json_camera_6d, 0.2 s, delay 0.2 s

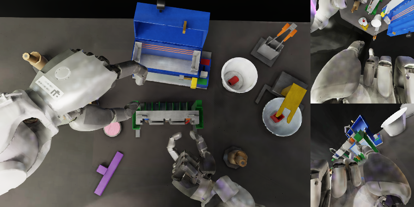R 79 81 756, -12 -98 -16, 99 -12 2, 21, tips -51 -72 198, -47 -99 197, -29 -70 100, -9 -76 95, 9 -85 85. L -32 -18 487, 59 9 80, 21 -98 -4, 28, tips -46 78 194, -44 113 193, -23 78 97, -4 79 91, 17 85 83. Camera 866, -1 -16 -99
{"right": {"position": [0.079, 0.081, 0.756], "rotation": [0.040, 0.159, -0.987, 0.992, -0.122, 0.021], "gripper": 0.021, "thumb": [-0.051, -0.072, 0.198], "index": [-0.047, -0.099, 0.197], "middle": [-0.029, -0.070, 0.100], "ring": [-0.009, -0.076, 0.095], "little": [0.009, -0.085, 0.085]}, "left": {"position": [-0.032, -0.018, 0.487], "rotation": [-0.781, -0.199, 0.592, 0.215, -0.976, -0.045], "gripper": 0.028, "thumb": [-0.046, 0.078, 0.194], "index": [-0.044, 0.113, 0.193], "middle": [-0.023, 0.078, 0.097], "ring": [-0.004, 0.079, 0.091], "little": [0.017, 0.085, 0.083]}}

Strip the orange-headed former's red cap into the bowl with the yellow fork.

{"right": {"position": [0.083, 0.077, 0.756], "rotation": [0.037, 0.159, -0.987, 0.994, -0.106, 0.020], "gripper": 0.023, "thumb": [-0.051, -0.072, 0.198], "index": [-0.047, -0.098, 0.197], "middle": [-0.029, -0.070, 0.100], "ring": [-0.009, -0.076, 0.095], "little": [0.008, -0.085, 0.085]}, "left": {"position": [-0.032, -0.018, 0.487], "rotation": [-0.780, -0.200, 0.593, 0.216, -0.975, -0.045], "gripper": 0.030, "thumb": [-0.046, 0.079, 0.194], "index": [-0.043, 0.112, 0.193], "middle": [-0.023, 0.078, 0.097], "ring": [-0.004, 0.079, 0.091], "little": [0.017, 0.085, 0.083]}}
